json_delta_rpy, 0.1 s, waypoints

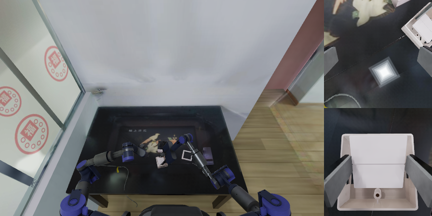R 485 67 46, -12 52 -85, 97 22 0, 59. L 490 210 167, 30 -17 -94, -50 -87 0, 90. Camera -83 25 1316, 67 3 -74, 1 -100 -3

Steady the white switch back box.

{"right": {"position": {"x": -0.1, "y": -0.1, "z": -1.9}, "rotation": {"roll": -0.4, "pitch": -0.2, "yaw": 0.4}, "grip": 0.50}, "left": {"position": {"x": 0.0, "y": 0.1, "z": 0.0}, "rotation": {"roll": 0.0, "pitch": 0.1, "yaw": -0.1}}}
